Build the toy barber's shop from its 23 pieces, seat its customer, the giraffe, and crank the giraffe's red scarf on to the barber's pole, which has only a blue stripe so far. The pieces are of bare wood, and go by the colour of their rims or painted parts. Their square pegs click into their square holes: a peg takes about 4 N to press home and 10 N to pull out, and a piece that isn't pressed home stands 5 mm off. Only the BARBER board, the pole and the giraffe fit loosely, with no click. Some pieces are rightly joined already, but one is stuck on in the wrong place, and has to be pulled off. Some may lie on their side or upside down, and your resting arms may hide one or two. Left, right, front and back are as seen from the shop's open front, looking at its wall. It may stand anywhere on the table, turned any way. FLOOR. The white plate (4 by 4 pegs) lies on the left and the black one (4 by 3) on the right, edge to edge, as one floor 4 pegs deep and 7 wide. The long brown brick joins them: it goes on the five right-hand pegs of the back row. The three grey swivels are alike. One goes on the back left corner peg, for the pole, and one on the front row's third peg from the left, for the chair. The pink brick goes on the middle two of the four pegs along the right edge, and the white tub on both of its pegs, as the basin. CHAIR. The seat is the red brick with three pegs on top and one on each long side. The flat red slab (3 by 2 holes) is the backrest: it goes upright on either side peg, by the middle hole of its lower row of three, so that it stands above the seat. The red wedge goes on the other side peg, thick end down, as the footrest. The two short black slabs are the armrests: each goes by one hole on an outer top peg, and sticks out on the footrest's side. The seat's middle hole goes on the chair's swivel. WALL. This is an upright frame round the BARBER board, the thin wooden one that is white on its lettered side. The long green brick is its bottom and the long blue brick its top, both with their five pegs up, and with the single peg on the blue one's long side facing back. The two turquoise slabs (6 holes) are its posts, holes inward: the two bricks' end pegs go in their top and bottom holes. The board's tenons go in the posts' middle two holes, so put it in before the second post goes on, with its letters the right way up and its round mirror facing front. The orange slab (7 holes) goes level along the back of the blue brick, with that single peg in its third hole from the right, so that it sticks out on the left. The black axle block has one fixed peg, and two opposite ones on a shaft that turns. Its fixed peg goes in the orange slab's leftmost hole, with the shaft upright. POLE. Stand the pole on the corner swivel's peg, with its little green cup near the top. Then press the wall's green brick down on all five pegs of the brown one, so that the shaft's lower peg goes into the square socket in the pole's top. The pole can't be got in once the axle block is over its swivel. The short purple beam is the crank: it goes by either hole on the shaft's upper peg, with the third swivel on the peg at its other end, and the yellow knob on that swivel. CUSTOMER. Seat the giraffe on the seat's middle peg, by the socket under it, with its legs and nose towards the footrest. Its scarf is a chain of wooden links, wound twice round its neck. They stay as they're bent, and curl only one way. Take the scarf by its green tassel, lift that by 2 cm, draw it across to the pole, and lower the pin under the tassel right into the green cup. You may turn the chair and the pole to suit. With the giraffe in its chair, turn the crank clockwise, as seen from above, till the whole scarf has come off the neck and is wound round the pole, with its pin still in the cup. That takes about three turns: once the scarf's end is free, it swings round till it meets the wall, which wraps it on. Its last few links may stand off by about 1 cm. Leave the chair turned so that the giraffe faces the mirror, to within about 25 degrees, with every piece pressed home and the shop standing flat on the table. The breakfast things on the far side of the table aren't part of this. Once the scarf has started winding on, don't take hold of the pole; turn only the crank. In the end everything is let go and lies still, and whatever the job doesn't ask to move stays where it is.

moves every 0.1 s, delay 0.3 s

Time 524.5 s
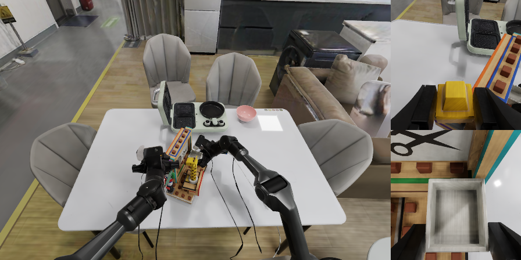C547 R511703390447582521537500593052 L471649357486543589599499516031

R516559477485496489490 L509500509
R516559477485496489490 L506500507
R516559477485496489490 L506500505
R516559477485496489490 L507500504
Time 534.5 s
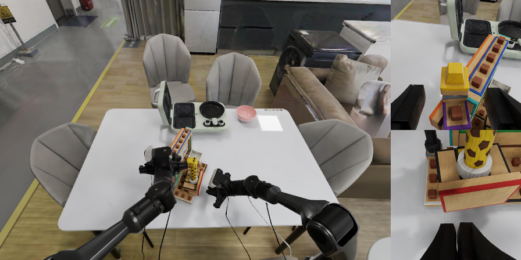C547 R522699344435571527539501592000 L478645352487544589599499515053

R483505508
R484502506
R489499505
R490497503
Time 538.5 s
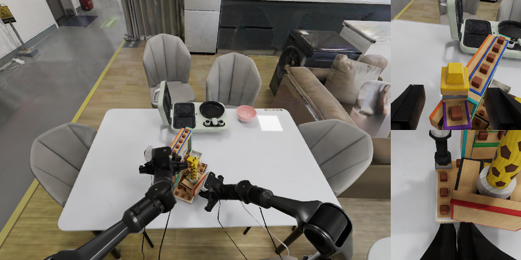C547 R514698342435569530541499591000 L478645352487544589599499515053

R502507496
R502506496
R502506496
R502506497
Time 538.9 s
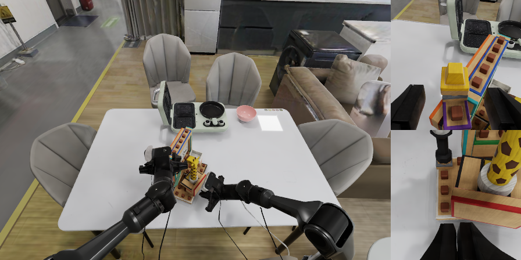C547 R515698341435570529540499592000 L478645352487544589599499515053

R502504498
R501503500
R501502500
hold
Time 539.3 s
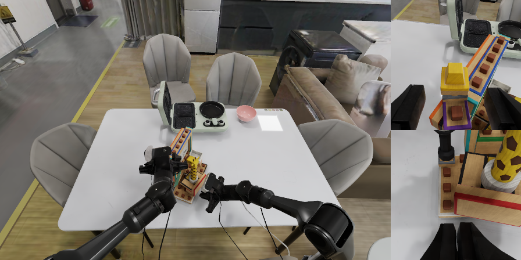C547 R515699340435571528539500592000 L478645352487544589599499515053

hold
R509492500500503501514 L494508492498504501500
R519482499499506501512 L487516484496508501500
R528473498500509501520 L483521476494511501500
R531468498500511502512 L483521472494512500500
R529472498500510502506 L487519475495512499500
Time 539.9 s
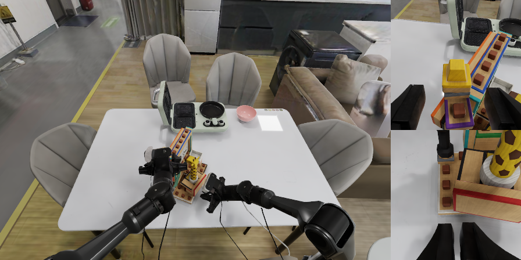C547 R518698340436571529542501591012 L476648351488545588599502513053

R531475498501512501513 L490517477496511498500
R535476498501513501512 L494515479496511497500
R535477499502514501506 L496514480497511497500
R537478500503515501513 L499512483498510497500
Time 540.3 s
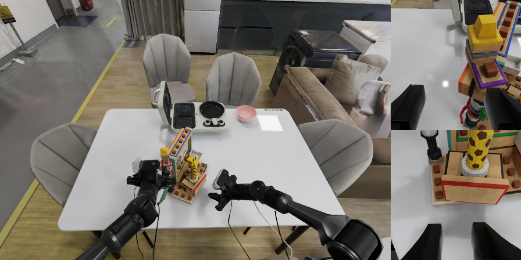C547 R526689339437570534550503587027 L469655343495551586600505504053

R538480500503517500512 L501509486498509496500
R537482501503517500506 L503506489499509495500
R538482502504518501500 L504505491499508495500
R540482502505519501500 L506504492500508495500
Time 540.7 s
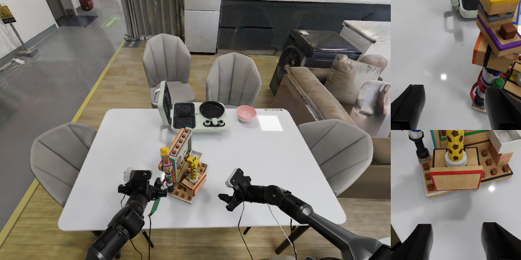C547 R537682336442570541561504579045 L464660336500555583600506496053

R535484503506518501500 L507501494501507494500
R536484504507519502500 L508499496502507493500
R537484504508519502500 L508497497503506493500
R532485506508517502500 L509495499504505493500
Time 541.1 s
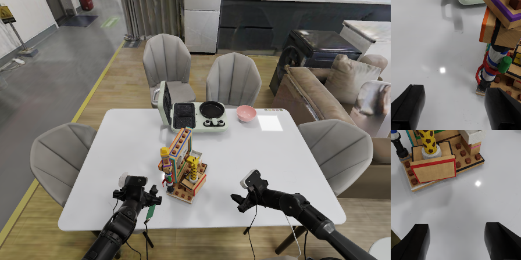C547 R550676333450570551574503567049 L461665331504559580599508490053

R528486507508515502500 L510493501504504493500
R525487508508514502500 L510491503505503492500
R522488508509512502500 L510491504505503492500
R518488509508510501500 L510491505505503491500
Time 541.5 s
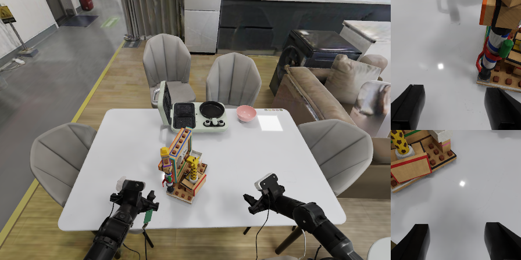C547 R562673331460568562585502553049 L459667328506562579599509485053

R512490511508507501500 L511490506505502491500
R509490512507506501500 L511489507506501491500
R508490512508506501500 L511488508506500491500
R508489512508506500500 L511487508506500492500
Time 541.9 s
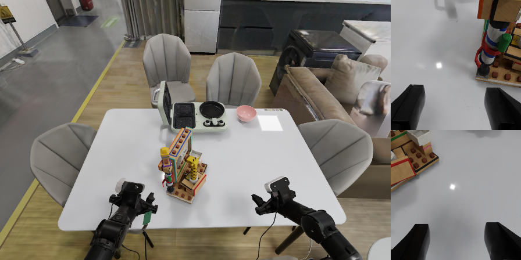C547 R569671329467566568591502542049 L459668327509562578598509482053

R508489513508505500500 L511487508506500492500
R506489512508504500500 L509488507505500492500
R505490512508503500500 L507491506504500494500
R503490513507503501500 L504493504503500497500
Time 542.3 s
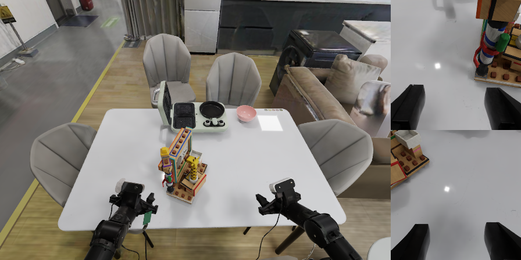C547 R572670329472564571593502536049 L460668327510562578598507482053

R501491514507501500500 L502495503
R499491514506500500500 L500497502
R498491514507500500500 L500498501
R498491514507500500500
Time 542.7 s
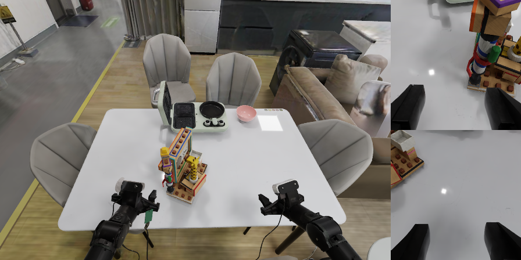C547 R574670328474563573595502532049 L462666328513558581598502482053

R497491514506500500500
R497491514506499500500
R497490511506499500500
R497492509505499501500
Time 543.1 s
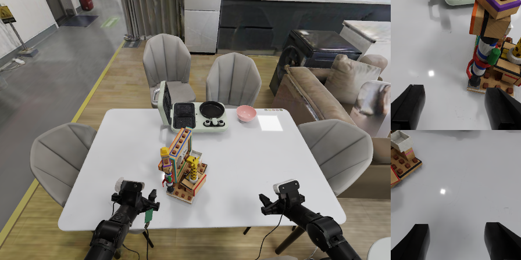C547 R575670328475563574595501531049 L462665329513557581598502482053

R498494506503500501500
R498496503
R499498502
R500498501
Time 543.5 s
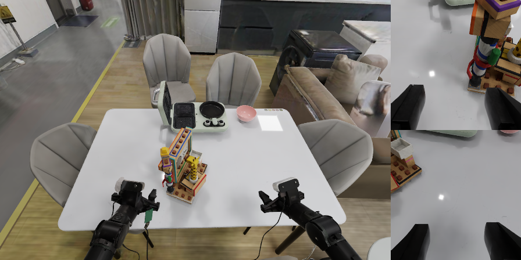C547 R574668331474559577595499532049 L462665329513557581598503482053

hold
hold
hold
hold
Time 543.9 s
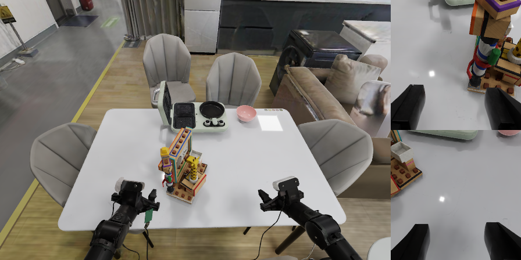C547 R574667331474558577595500532049 L462665329513557581598503482053

hold
hold
hold
hold
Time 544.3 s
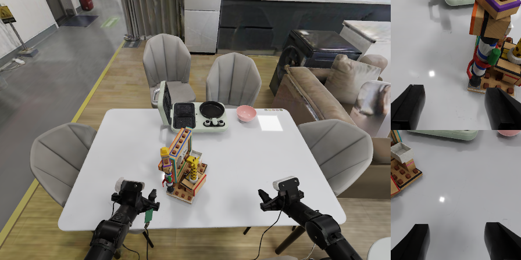C547 R574667331474558577595500532049 L462665329513557581598503482053

hold
hold
hold
hold
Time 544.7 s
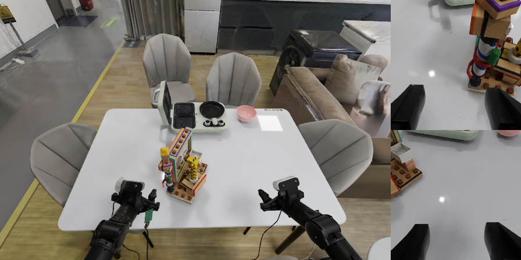C547 R574667331474558577595500532049 L462665329513557581598503482053

hold
hold
hold
hold
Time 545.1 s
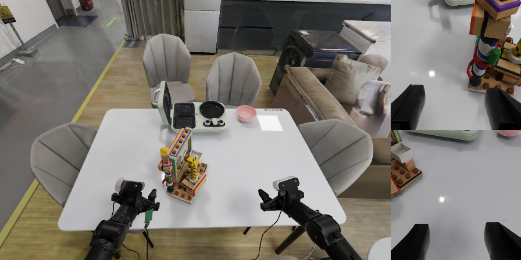C547 R574667332474558577595500532049 L462665329513557581598503482053

done
